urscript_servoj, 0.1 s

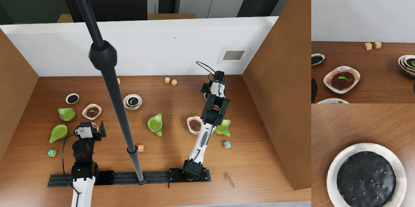R joints -23 139 112 -34 3 5, 531 -486 58, 43 -24 -87, -49 -87 0, 100. L joints 2 0 1 -5 1 -1, 242 255 191, 100 3 -8, 3 -100 2, 101. Camera -175 -49 995, 55 -4 -83, -4 -100 2
servoj([-0.4012, 2.4173, 1.9523, -0.5906, 0.0536, 0.0916]) # right
rq_move(2) # right
servoj([0.0412, -0.0002, 0.0222, -0.0924, 0.0231, -0.0250]) # left
rq_move(0) # left

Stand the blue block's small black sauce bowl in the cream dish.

servoj([-0.4005, 2.4345, 1.9314, -0.5443, 0.0572, 0.0901]) # right
rq_move(0) # right
